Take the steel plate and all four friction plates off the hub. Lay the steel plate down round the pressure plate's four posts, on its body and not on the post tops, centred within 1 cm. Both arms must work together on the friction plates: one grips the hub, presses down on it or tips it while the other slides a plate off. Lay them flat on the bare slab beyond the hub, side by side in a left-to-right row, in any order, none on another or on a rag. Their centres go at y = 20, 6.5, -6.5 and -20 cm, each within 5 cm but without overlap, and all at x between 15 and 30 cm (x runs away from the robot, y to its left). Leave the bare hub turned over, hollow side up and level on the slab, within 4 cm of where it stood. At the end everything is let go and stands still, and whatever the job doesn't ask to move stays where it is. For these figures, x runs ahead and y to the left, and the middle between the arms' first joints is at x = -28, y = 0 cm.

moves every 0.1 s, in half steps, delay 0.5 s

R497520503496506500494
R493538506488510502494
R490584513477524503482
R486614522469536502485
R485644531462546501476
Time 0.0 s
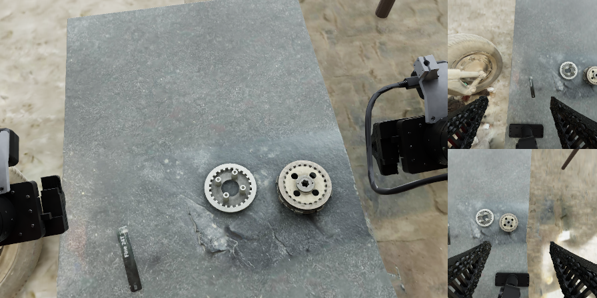C564 R563626312491587548598500518093 L435627289492587548599500516094

R486652538461554501483
R488650538463558500476
R488648538463560500484
R487640536468556499480
R487636531468552498487
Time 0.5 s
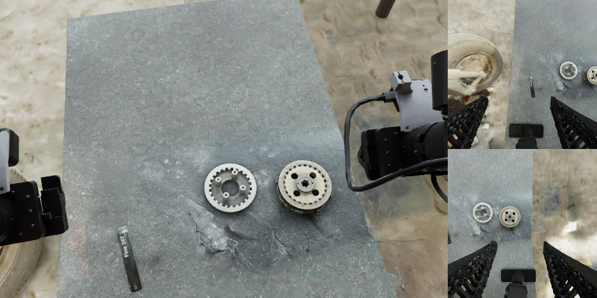C564 R560643312493595531600504509066 L435627289492587548599500516094

R493608521479538498491
R496586514488528497500
R500552506496518498500
R498534504499512497500
R499520502499508497500
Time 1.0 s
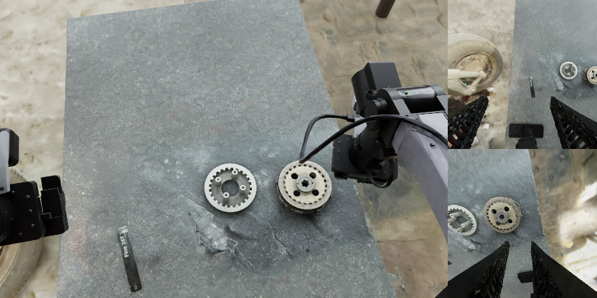C564 R556674318498600502597502477030 L435627289492587548599500516094

R500516496496504498500
R501512492494504498500
R502512490494504498500
R502512490493504497500
R503512488493502497500
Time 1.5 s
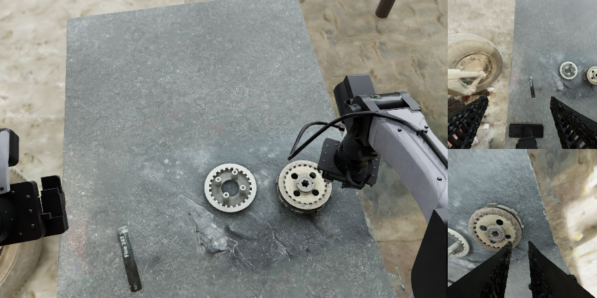C564 R555685321499600500594501467028 L435627289492587548599500516094

R502510490494502498500
R502506490
R502502494
R502500496
R502500496
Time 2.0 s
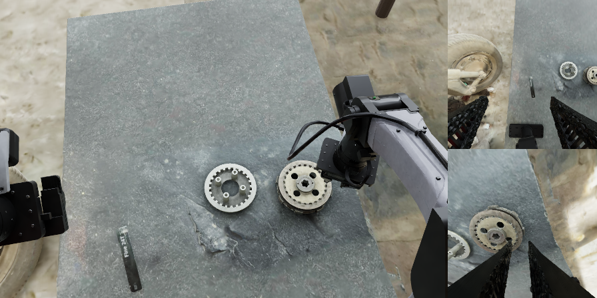C564 R555686321499600500594501466028 L435627289492587548599500516094

R502500496
R502498496
R502500496
hold
hold
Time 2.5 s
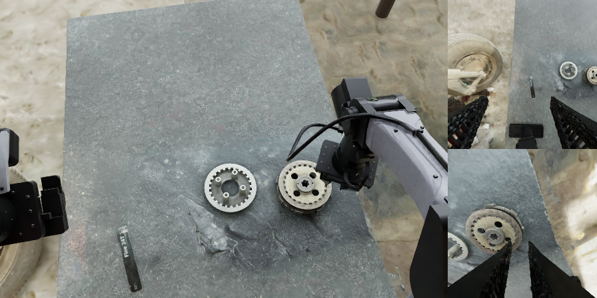C564 R555687320499600499594500466028 L435627289492587548599500516094

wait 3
R499506497
R497512497
R494524498
R490532502
R491532511
R494528519506500500500
R496522524508502501500
R496518524510502502500
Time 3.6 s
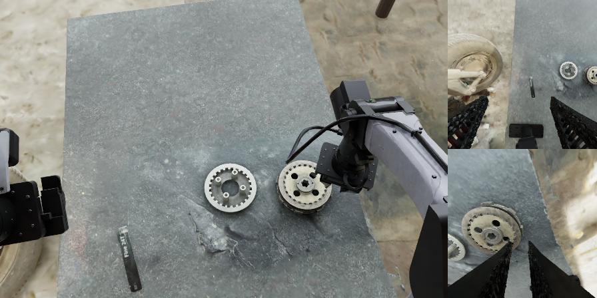C564 R555689318500600496594499466028 L435627289492587548599500516094

R498514521508502501500
R499512519508500501500
R498508521508500501500
R498508521508500501500
R499508519508500501500
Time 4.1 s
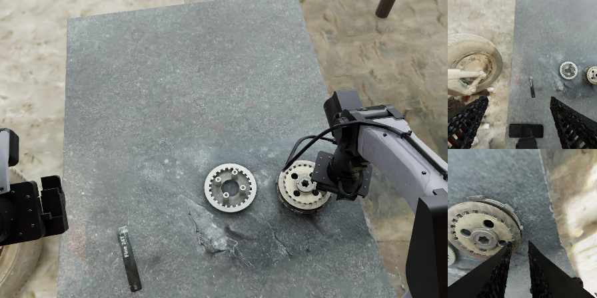C564 R554694317500600495594498466028 L435627289492587548599500516094

R497508518508500501500
R497508518508500501500
R497508516506500500500
R497508516506500500500
R497508516506500500500
R497508516506500500478
R497510516506500500478
R503508514504502500491
R504508510504502500494
R503508508503502499494
R503508508503502499494
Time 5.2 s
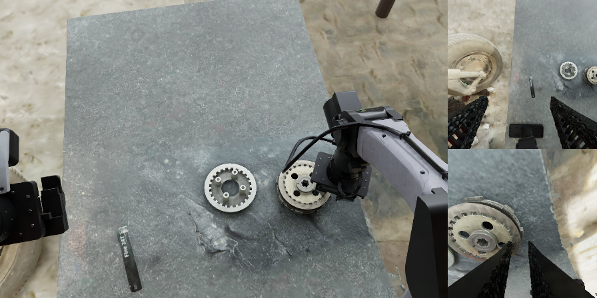C564 R554694318500600496594499466015 L435627289492587548599500516094

R503498508
R503488508
R503462508
R501438509
R483422508504512500488
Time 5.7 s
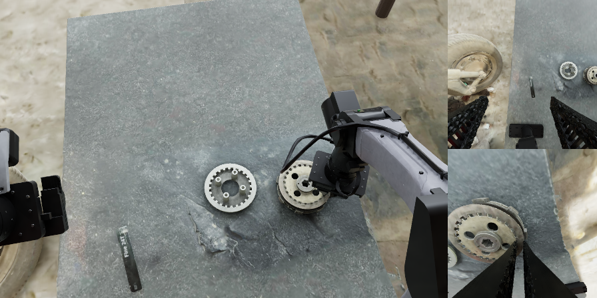C564 R553694318500600496594499466012 L435627289492587548599500516094

R464416502504520502490
R434432487502538501490
R408444476501550503490
R394454473501562503490
R393458476504572502490
R393462481503578503490
R392470483503580503490
R397480480499578502490
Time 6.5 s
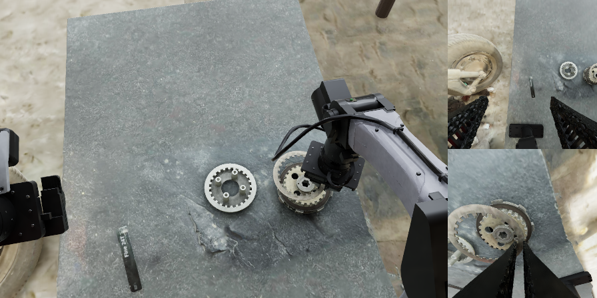C564 R543687318501600497588497453012 L435627289492587548599500516094

R400484479497576501490
R418490483499562502490
R436496486499550502490
R458502491499534502490
R463506500501522503490
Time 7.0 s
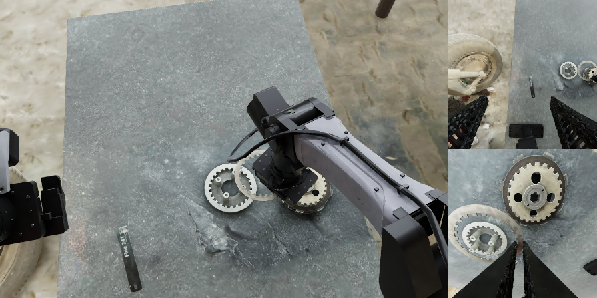C564 R523685315501600499566499425012 L435627289492587548599500516094

R469502506502512505490
R471496507504506506490
R478488510504504506490
R483484508504502506490
R486482507502502505490
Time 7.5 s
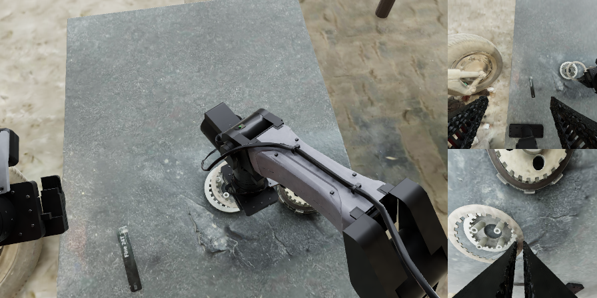C564 R512689311503600496544495410012 L435627289492587548599500516094

R486482507
R487482505
R487482505
R490482504
R494488500
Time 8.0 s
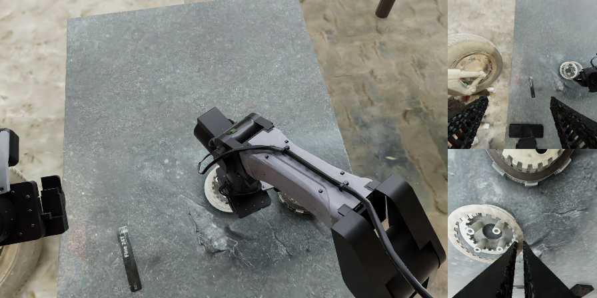C564 R510691311503600497542496409012 L435627289492587548599500516094

R498492495
R499496493
R499496493
R500496494
R500498494
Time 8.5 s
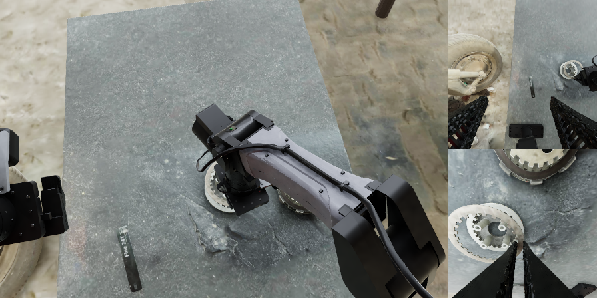C564 R508689313501600499541499409012 L435627289492587548599500516094

R502498496
hold
hold
hold
hold
